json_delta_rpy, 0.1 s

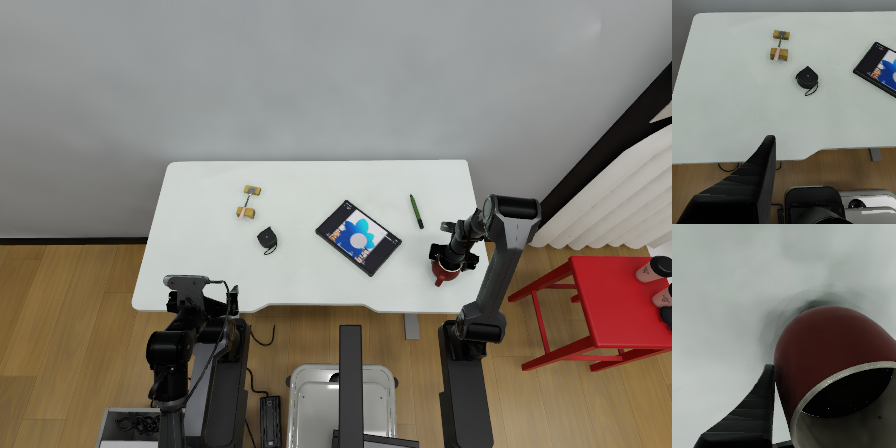R 257 -338 58, -4 0 -100, -28 -96 1, 90. L 82 308 334, 73 -6 -68, -4 -100 4, 100. Camera -194 20 1196, 46 0 -89, 0 -100 0

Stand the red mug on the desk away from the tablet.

{"right": {"position": {"x": -0.2, "y": 0.7, "z": 0.0}, "grip": 0.83}}
